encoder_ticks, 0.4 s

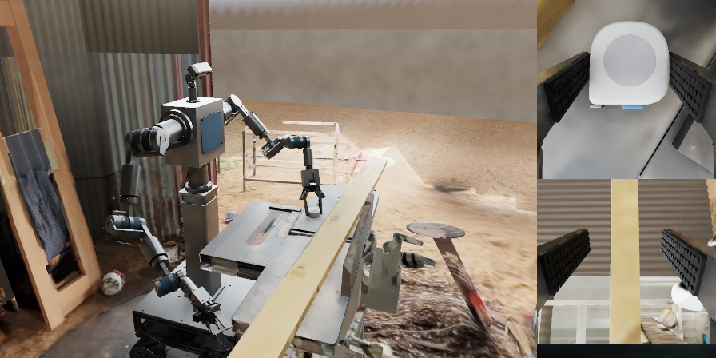R joints 99 -61 -73 -48 35 -21 82, 559 -827 16, 81 -59 0, 0 1 -100, 64. L joints -132 -85 145 -83 -38 77 3, 582 88 14, 23 -37 -90, -84 -54 0, 63. Camera 992 -1672 847, -32 88 -34, 94 34 0
3175,1356,1217,1497,2446,1811,2984,64,548,1086,3696,1108,1611,2924,2080,63

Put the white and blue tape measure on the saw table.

3174,1358,1216,1499,2445,1809,2986,66,548,1084,3695,1110,1611,2927,2081,18
